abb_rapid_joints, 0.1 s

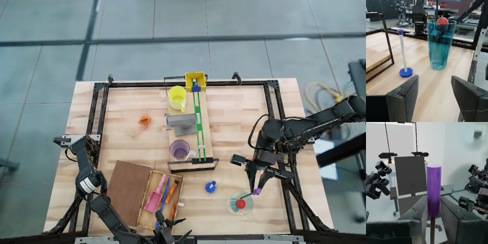R joints 17 62 39 19 -54 -2, -222 -206 323, -94 33 -4, 33 94 0, 13. L joints -54 145 117 -37 -73 -64, -326 10 126, 49 -84 -24, -86 -50 0, 40. Camera -304 5 1036, 40 1 -92, -1 -100 -2
T_ROB_R: MoveAbsJ [17.4,61.8,38.6,19.2,-54.4,-1.8], vmax, fine, tool0;
T_ROB_R: g_MoveTo 13.5;
T_ROB_L: MoveAbsJ [-54.2,145.1,116.7,-36.5,-73.5,-63.8], vmax, fine, tool0;
T_ROB_L: g_MoveTo 39.8;

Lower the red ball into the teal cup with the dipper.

T_ROB_R: MoveAbsJ [17.3,62.3,36.1,22.0,-54.5,-1.9], vmax, fine, tool0;
T_ROB_R: g_MoveTo 0.0;
T_ROB_L: g_MoveTo 40.3;
